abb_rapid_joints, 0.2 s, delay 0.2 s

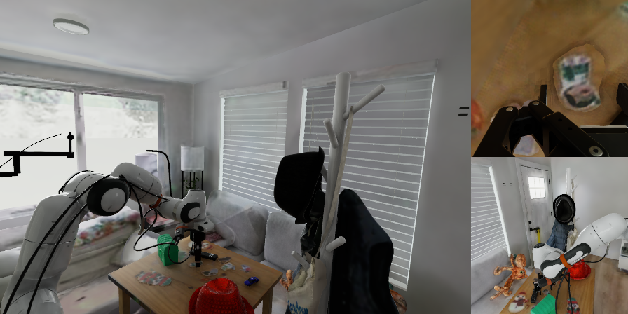R joints 2 15 8 -112 -4 127 50, 597 90 12, -1 -1 -100, 60 80 -1, 75. Camera -38 -744 647, 72 69 -12, 69 -72 3
MoveAbsJ [1.8,14.7,8.3,-111.8,-4.4,127.1,49.6], vmax, fine, tool0;
g_MoveTo 74.7;

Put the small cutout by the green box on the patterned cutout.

MoveAbsJ [1.9,12.4,8.5,-115.8,-4.2,128.9,49.9], vmax, fine, tool0;
g_MoveTo 75.4;
